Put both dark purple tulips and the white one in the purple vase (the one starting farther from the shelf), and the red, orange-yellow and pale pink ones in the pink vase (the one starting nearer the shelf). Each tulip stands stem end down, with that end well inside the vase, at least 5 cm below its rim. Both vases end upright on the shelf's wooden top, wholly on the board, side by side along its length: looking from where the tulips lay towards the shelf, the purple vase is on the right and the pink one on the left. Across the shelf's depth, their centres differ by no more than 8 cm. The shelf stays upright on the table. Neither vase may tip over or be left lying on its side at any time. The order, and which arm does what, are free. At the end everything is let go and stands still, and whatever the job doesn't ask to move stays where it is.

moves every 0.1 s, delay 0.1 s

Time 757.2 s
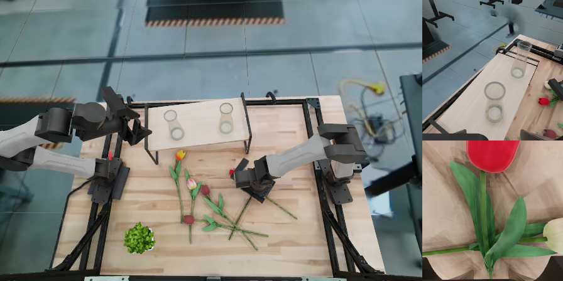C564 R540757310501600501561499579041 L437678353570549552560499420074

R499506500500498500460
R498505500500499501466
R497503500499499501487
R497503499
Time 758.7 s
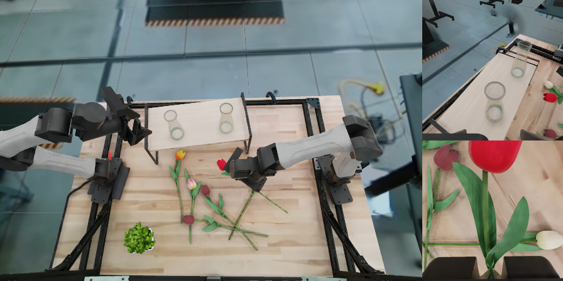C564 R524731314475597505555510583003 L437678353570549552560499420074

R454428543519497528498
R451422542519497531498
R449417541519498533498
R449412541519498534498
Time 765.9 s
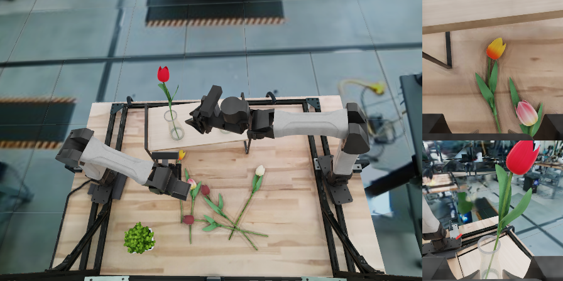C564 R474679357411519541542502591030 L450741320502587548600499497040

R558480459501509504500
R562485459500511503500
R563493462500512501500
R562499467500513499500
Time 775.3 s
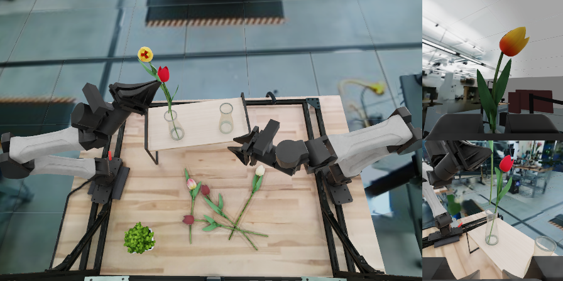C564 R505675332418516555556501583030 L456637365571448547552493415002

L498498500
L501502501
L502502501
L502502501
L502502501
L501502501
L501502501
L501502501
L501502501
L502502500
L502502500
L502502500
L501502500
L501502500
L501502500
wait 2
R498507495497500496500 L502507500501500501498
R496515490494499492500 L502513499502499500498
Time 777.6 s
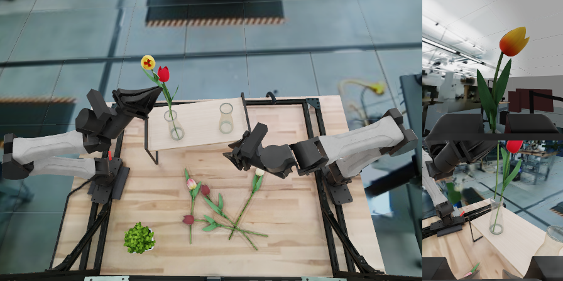C564 R500682327421533552556503583030 L458649366573450548552494415002

R506547464480501472500 L495534508496498497498
R511548463479502471500 L496535512493498497498
R515547462479502470500 L496534513491499497498
R518545461479503470500 L495534512491499497498
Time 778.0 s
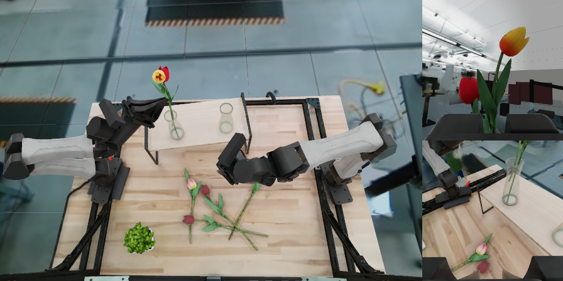C564 R496695316432560543557506582030 L458665368575457551553492415002

R520542460480504470500 L495527508492499496498
R521541458480505470500 L495521505493499496498
R523540458480506470500 L495513504494499495498
R524540458480507469500 L494508504496498495498
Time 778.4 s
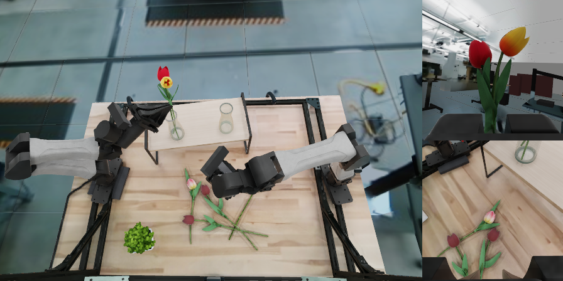C564 R496708305451582531562507578030 L459677369576464554553486416002

R524544458481507469500 L494501504498498494498
R523547458482507470500 L494497504499498495498
R521553466485506475500 L494493503500498495528
R518556474489505480500 L494491503500498495528
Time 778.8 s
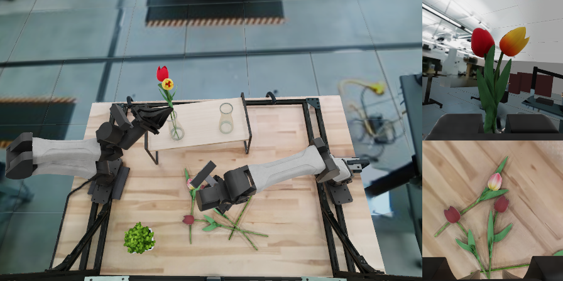C564 R497724294476595518567503574030 L458679370576465555553484417007

R513547484493504487500 L493490502501498495523
R508542491496503493500 L493489502502498495500
R501527494497502498500 L488488498502498495500
R497514495497501501500 L484488495501498496500
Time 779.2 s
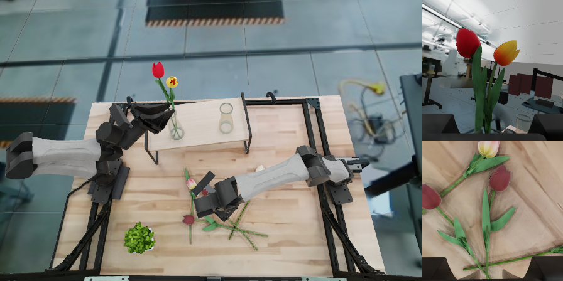C564 R502738291489598514569498572030 L458678370575464555552483417030

R494504495498501502500 L480488491501498497500
R496502496 L479491490
R499502497 L481499488
R499502497 L483507487499499505500
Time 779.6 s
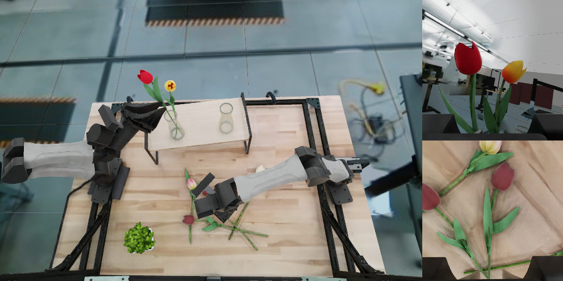C564 R501738291487598513569500572030 L451671367571457555552479417030

R500502498 L479509484500498506500
R500502498 L474508482500498506500
R500502499 L471508482500499509500
R501502499 L471510484500500512500
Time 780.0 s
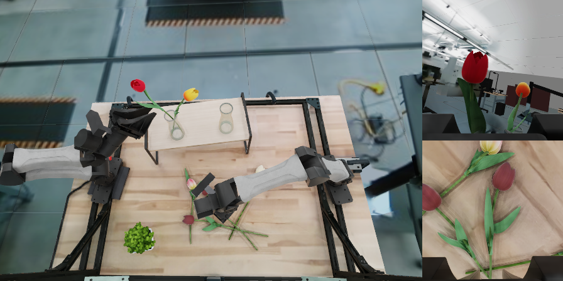C564 R500738290487598512570500571030 L442668360572455554549478416030

L480516489501502518500
L488517491502505522500
L495517492501508527500
L495516489501512528500
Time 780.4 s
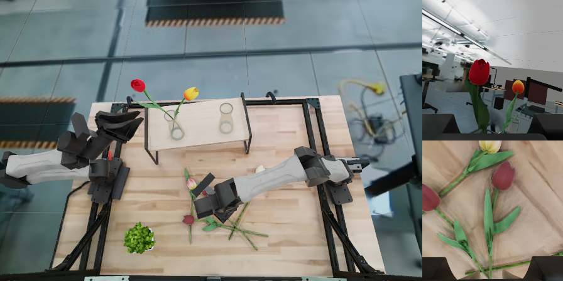C564 R500739290487598512570500571030 L435670358577464552550484415030

L494516484499517529500
L494520478497520529500
L494523472495523529500
L495525468493524528500
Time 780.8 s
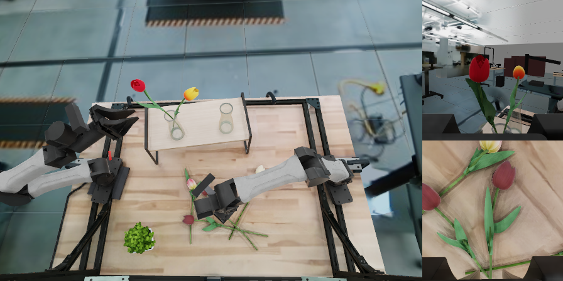C564 R501739290487598512570500571030 L430670357588486545545497411030

L497526469492522526500
L497524470492521522500
L498519474495517515500
L498513481497512510500
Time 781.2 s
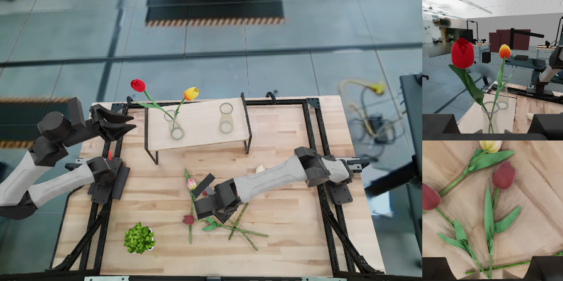C564 R501739290487598512570500571030 L429676353594506534534497406030

L500506483500510506500
L500500487501507503500
L499496491502505502500
L499495491502505501500
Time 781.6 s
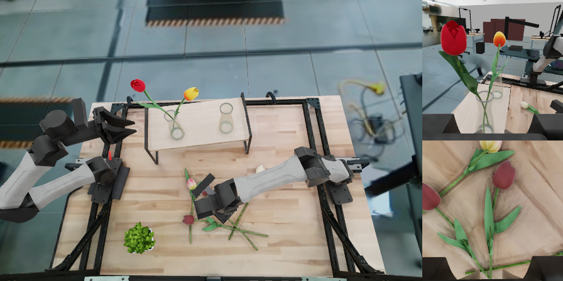C564 R501739290487598512570500571030 L429678351595509530531496405030

L499495493502504501500
L500498496502503501500
hold
hold
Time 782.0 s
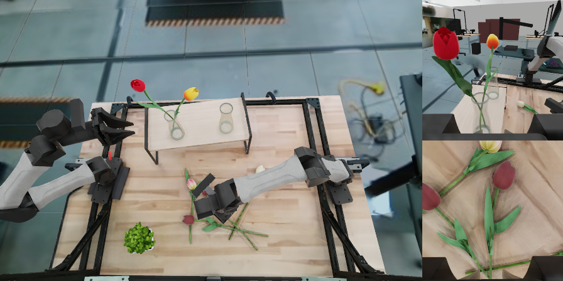C564 R501739290487598512570500571030 L428677349596509527527498404030

hold
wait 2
R499507502500502500500
R499515503499504500500
R498523504499505500500
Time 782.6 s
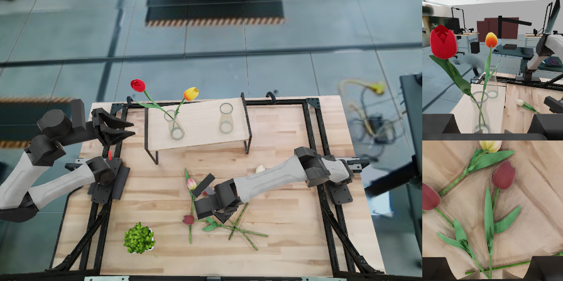C564 R501740290488598512570500571030 L428677349596510526527499404030

R496526504499505501500
R492523503499504502500
R491523502499503503500
R491521502499502502500
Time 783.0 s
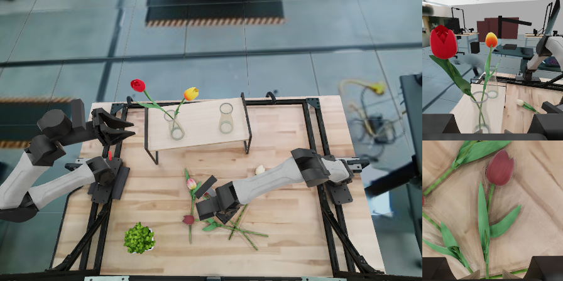C564 R502747290489599513572499570030 L428677349596510526527499404030

R492520503
R493517503
R494515504
R496514504
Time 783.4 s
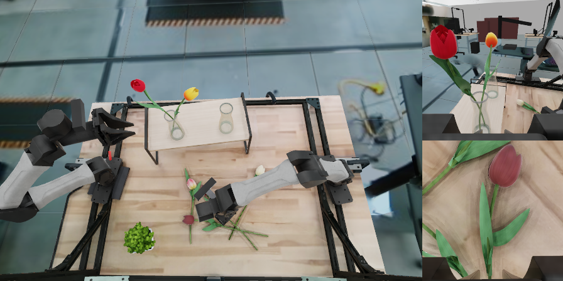C564 R501753290488599512572500570030 L428677349596510526527499404030

R495513504
R496511504500502501470
R496508504500502501470
R497505504500502500484
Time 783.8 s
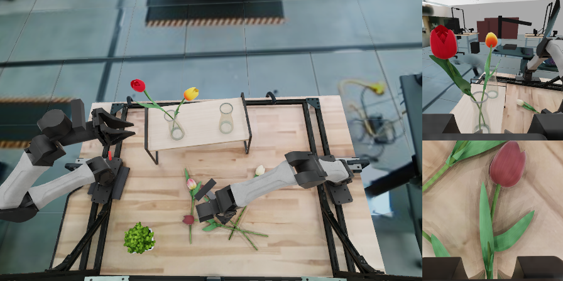C564 R501755290488598512572500569003 L428677349596510526527499404030

R497504505
R497504505
R497504504
R498489503
R499474502
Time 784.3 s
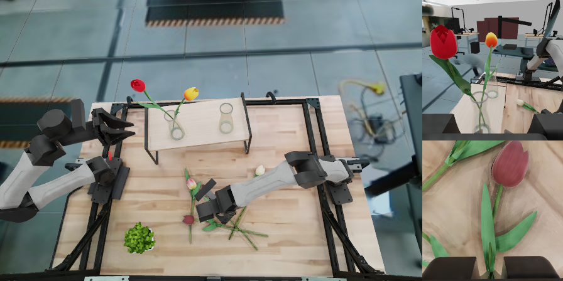C564 R501755290488599512572501569003 L428677349596510526527499404030

R496454508501499504498
R494436515502496507498
R489424530505492513498
R482409543507488519498
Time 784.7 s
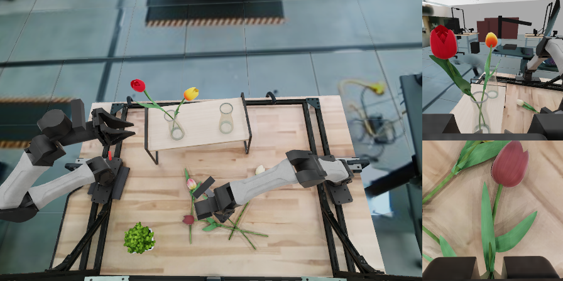C564 R499749292486598512572502570003 L428677349596510526527499404030

R475400552510486526498
R472398555513485528498
R471401552517485529498
R471405548520486529498
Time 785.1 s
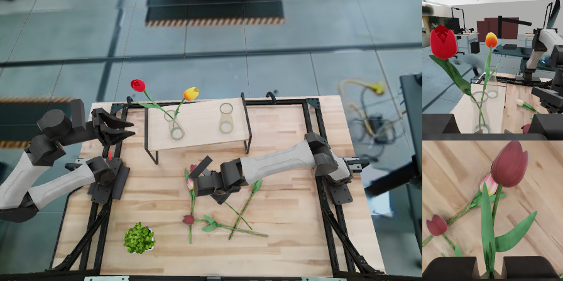C564 R492726308465592516563510577003 L428677349596510526527499404030

R472403542522488529498
R473397540524491529498
R476388536526495530498
R481382534527499530498
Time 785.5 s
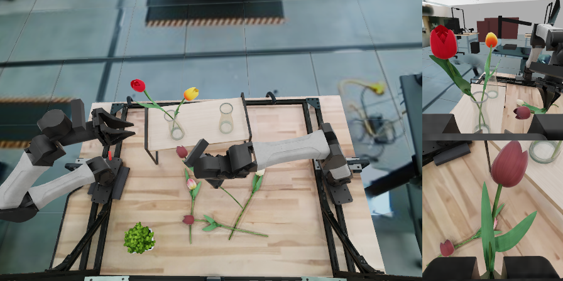C564 R483708318445579528553507585003 L428677349596510526527499404030

R491381532528504529498
R499381530527507528498
R510384531526509527498
R517385529524509526498
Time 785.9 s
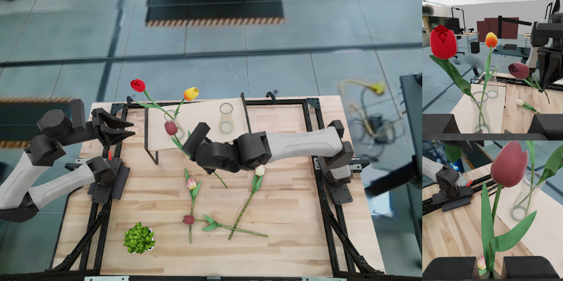C564 R478684328431556547555499583003 L428677349596510526527499404030

R526387535521508526498
R531386540518508527498
R537391549515505528498
R540401558514504526498
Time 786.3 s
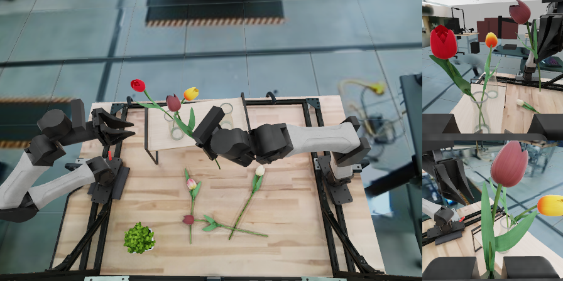C564 R481659335424531557559497581003 L428677349596510526527499404030

R541416567513501523498
R536426565512497521498
R531441555512492517498
R527450546512490514498
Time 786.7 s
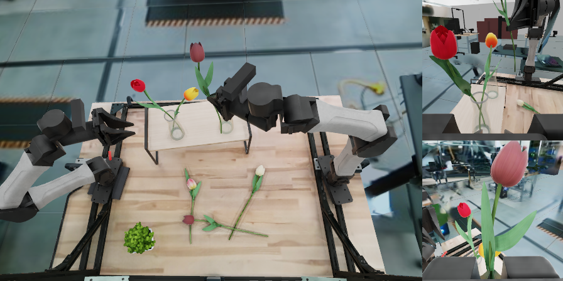C564 R492642361424512564564501577003 L428677349596510526527499404030

R522460533511489511498
R520466524510489509498
R515471507508490508498
R513473495507492506498
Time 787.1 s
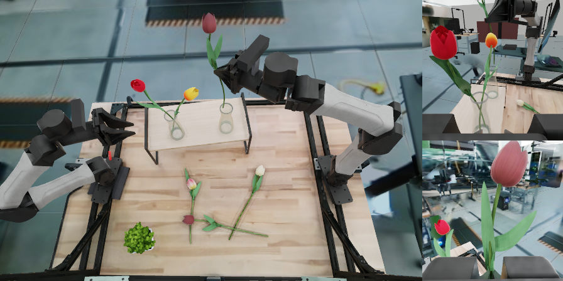C564 R496639375420504560560500580003 L428677349596510526527499404030

R512472487506493506498
R514472488505495505498
R515474489504497505498
R516475490504498505498
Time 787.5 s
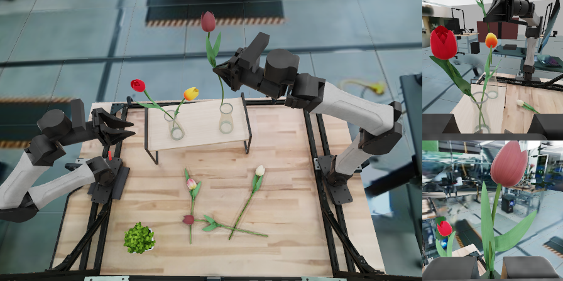C564 R495638374418501557557499582003 L428677349596510526527499404030

R515477491503499504498
R511483495503499503498
R504493497
R498502499
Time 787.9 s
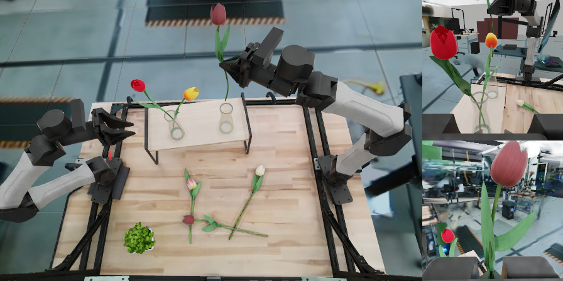C564 R500631373417495556556499583003 L428677349596510526527499404030

R496506500
R496507500
R496506500
R496507500
R496506500
R496506500
R496506500
R497506501
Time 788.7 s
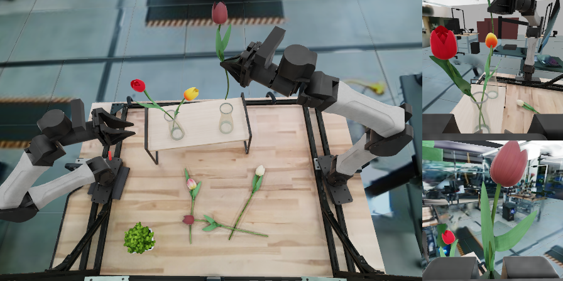C564 R499631372417496556556499583003 L428677349596510526527499404030

R498505501
R499503501
hold
hold
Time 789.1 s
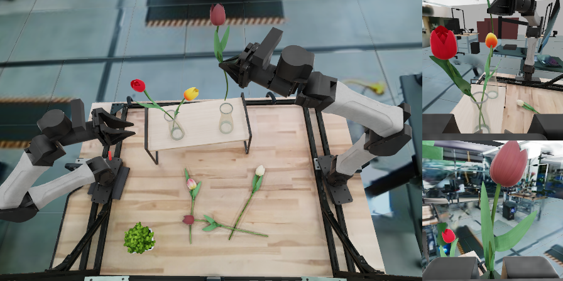C564 R499632373417496556556499583003 L428677349596510526527499404030

R500508500 L501500499499499500500
R500514500 L503500497499498500500
R500524500500500498498 L504500495499497500500
R502523499 L504499497499494500500
R505518498502500504498 L502499502499490500500
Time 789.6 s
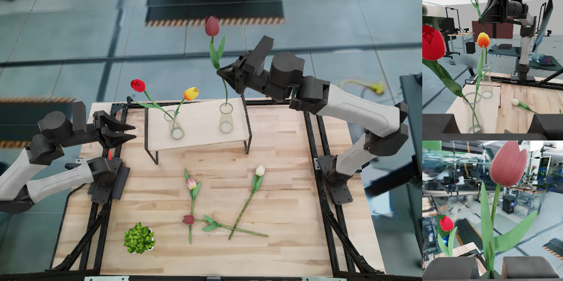C564 R496645373417506556556496583003 L430677344597510522522499402030

R508512498503500508498 L501498505499488500500
R508509500502500511498 L500498507499486499500
R507508503500501513498 L500498508499485499500
R505510505498501513498 L500498507499485499500
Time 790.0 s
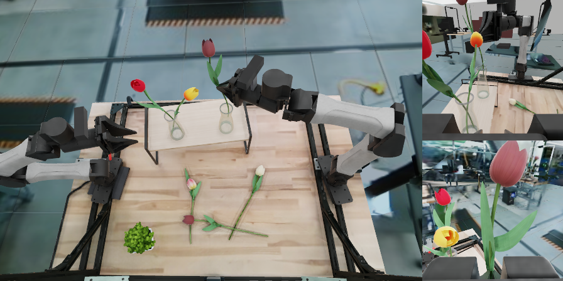C564 R496661373417509555555495583003 L432677341597510523523499403030

R504513506496501513498 L499498507499484500500
R505512506495501513498 L498499505499484500500
R506510508495501513498 L497498503499484499500
R505504507496501513498 L495497503500484498500
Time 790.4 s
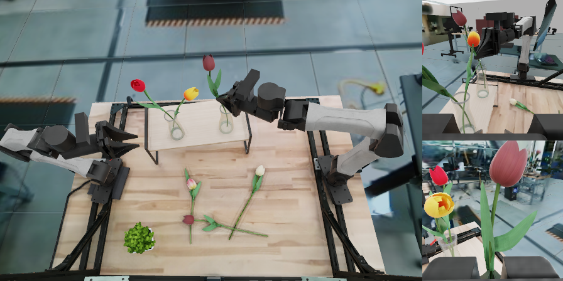C564 R496676373417512555555501583003 L433678337596511527528500404030

R504501506497501513498 L494496504500483497500
R503496505498501512498 L494496505500484497500
R503496505498501510498 L494497505500485497500
R504496504498501507498 L495497508499488497500
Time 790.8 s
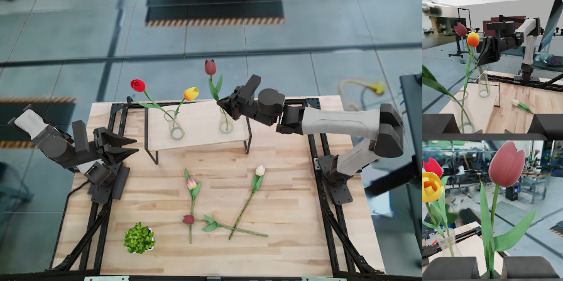C564 R496680374417508555555506583003 L432677334593510536536501407030

R504496504498501505498 L496497508499491498500
R504496503498501504528 L497498508499493498500
R505496503498501504528 L498499505499495499500
R505496504498501504523 L499499503499497499500
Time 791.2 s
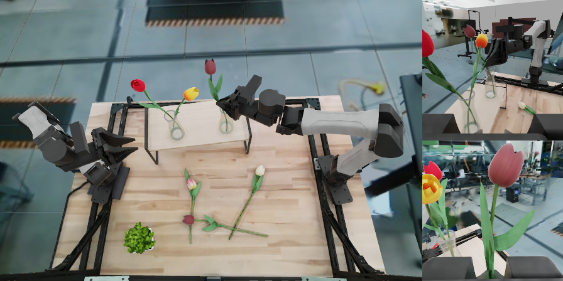C564 R496680374417508555555507583029 L432677336591508541541500409030

R505495504499501504500 L499499502
R504492504500501504500
R503490503500501504500
R502489501501501503500
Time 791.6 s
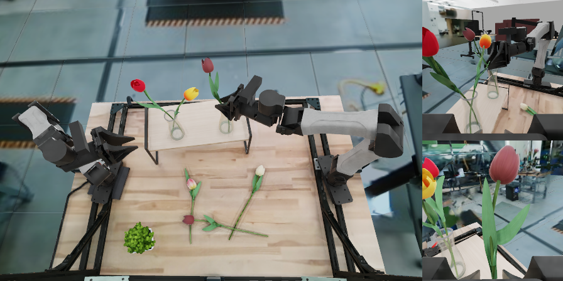C564 R496681375417508555556509583030 L431677337590508543543499410030

R502490500
R503490500501500502500
R504489500502500502500
R510491496
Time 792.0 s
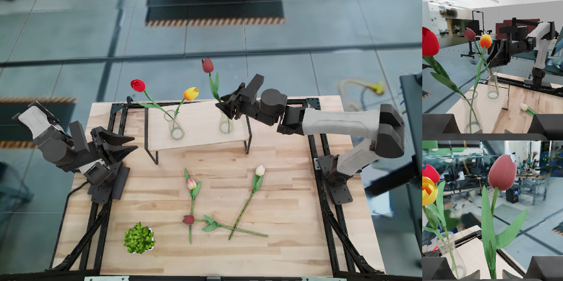C564 R497679375417505555555510583030 L431677337590508543543499410030

R516493491
R522496486
R524498483
R527502482500501497500
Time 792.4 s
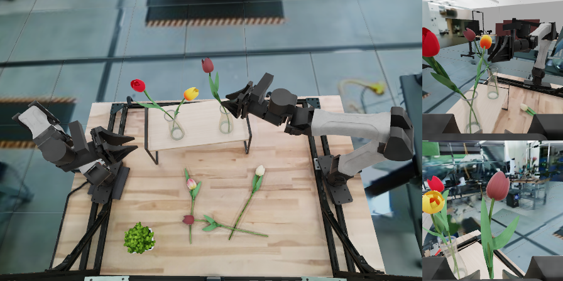C564 R504673372417500555555511583030 L431676337590508542543499410030

R529508479499501495500
R528514473498500491500
R528517470497500488500
R517526461494498481518
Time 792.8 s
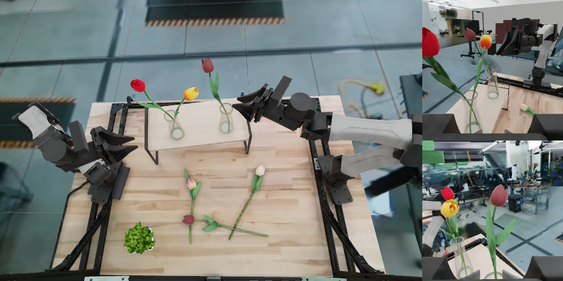C564 R512668364415497553552512584030 L431676337590508542543499410030

R508537455493497474518
R497547448491495467509
R493548445491495463500
R489551443491495460500
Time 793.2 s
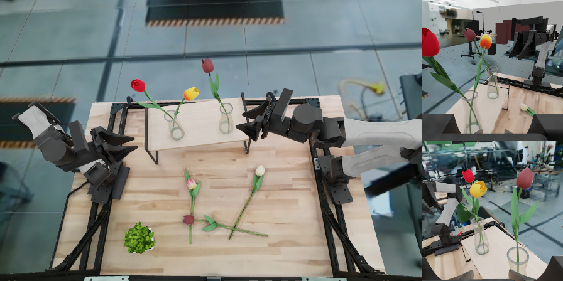C564 R511673346411516543545510589048 L431676337590508542543499410030

R489559440492495456500
R492565438492494453500
R496568438493494452500
R503568437493494452500
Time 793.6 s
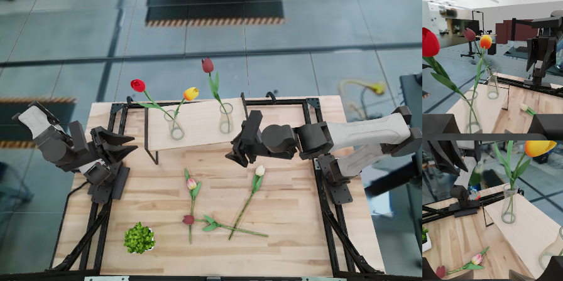C564 R501685325419550530538505593048 L431676337590508542543499410030

R507566434493493453500
R512567429492492453500
R516568426491491453500
R522573427491491454500
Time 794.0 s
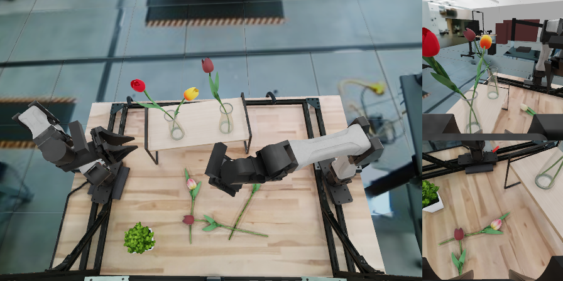C564 R495700304441579518531502595048 L431676337590508542543499410030

R527576429491491455500
R528581441493493461500
R525583452494494467500
R523574472497497476500
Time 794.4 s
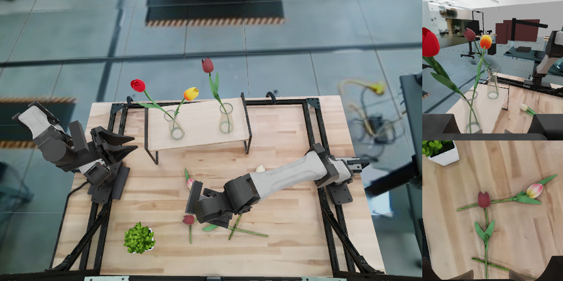C564 R496723284470595505523502597048 L431676337590508542543499410030

R515562485499498485500
R510540493500499491500
R504526493500498495500
R500516493
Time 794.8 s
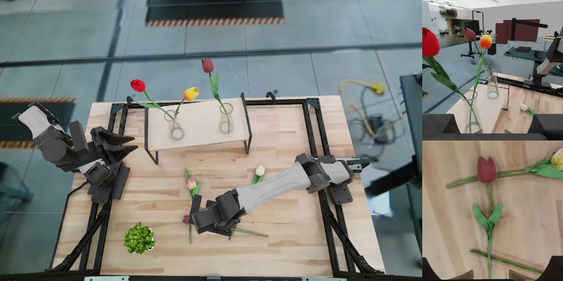C564 R500735282480598503523502597048 L431676337590508542543499410030

R501515494501498497500
R502515495502499497500
R503515496502499497500
R503514496502499497500
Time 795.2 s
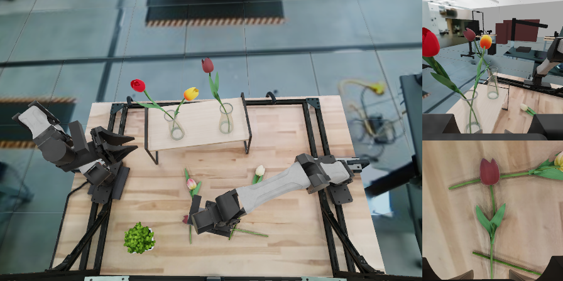C564 R499736281481598503523502597048 L431676337590508542543499410030

R502510496501499498500
R501505497
hold
R499498500
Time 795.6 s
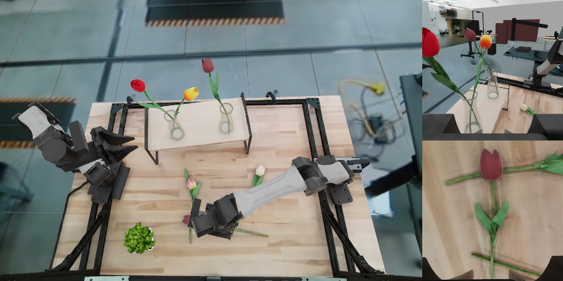C564 R500739280483598504522500597048 L431676337590508542543499410030

R499498500
R499498500
R499498500
R500498501
R500498501
R500498501
R500498501
R501498501
R501498501
R501498501
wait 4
R500498500
R499497500
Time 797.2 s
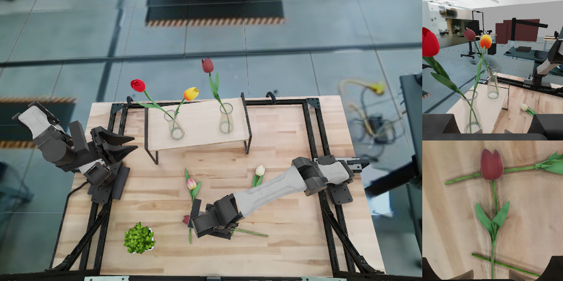C564 R500739280483598504522500597048 L431677337590508542543499410030

R499497500
R498506502500501500500
R497514503500502499500
R497522504
R496529504501502499500
R496532503
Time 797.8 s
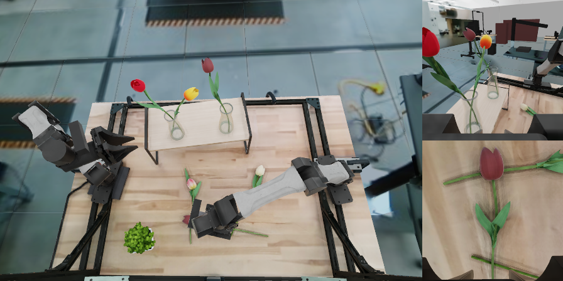C564 R500743280483599504523500597048 L431677337590508542543499410030

R494532503
R494531503
R495532504
R497532504
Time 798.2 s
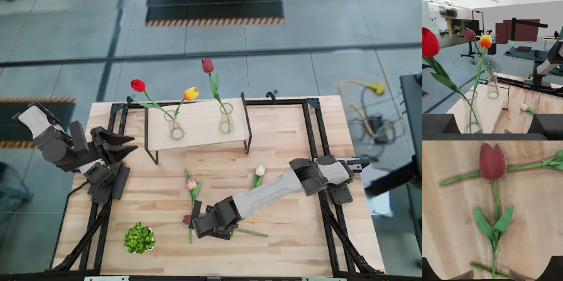C564 R499747280481598503523502597048 L431677337590508542543499410030

R499533505501502497500
R500534506501502496500
R501534506502501496500
R500530506502501496460
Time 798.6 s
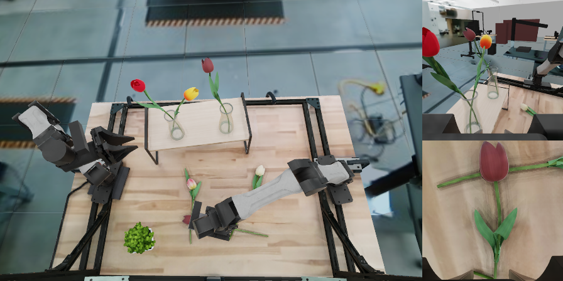C564 R498750280480598502523502597048 L431677337590508542543499410030

R501526506502501496460
R501523506502501496466
R502522506502501496488
R503522507502501496500
